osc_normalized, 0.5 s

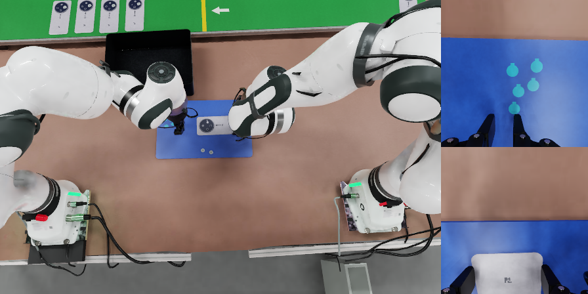R 259 -78 9, 0 28 -96, -100 -1 0, 73. L 254 119 27, 0 -1 -100, 100 1 0, 23. Camera -158 -8 1029, 31 -1 -95, -4 -100 0

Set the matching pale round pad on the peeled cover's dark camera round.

[0.000, 0.000, 0.000, 0.000, 0.000, 0.000, -0.35, -0.269, -0.231, 0.030, 0.000, 0.000, 0.000, 0.49]
